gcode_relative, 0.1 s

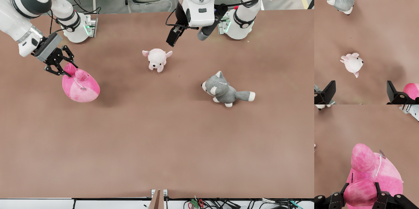R 437 -383 293, 26 47 -84, 89 -46 2, 50. L 415 86 485, -12 -17 -98, 83 -56 0, 89. Camera 875 27 1041, -34 -3 -94, 0 100 -3

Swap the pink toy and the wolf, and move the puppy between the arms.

T1 G91 G1 X0.5 Y-14.6 Z-2.9 A-0.1 B0.0 C0.2 S10.6
T2 G91 G1 X0.0 Y0.0 Z0.0 A0.0 B0.0 C0.0 S88.9
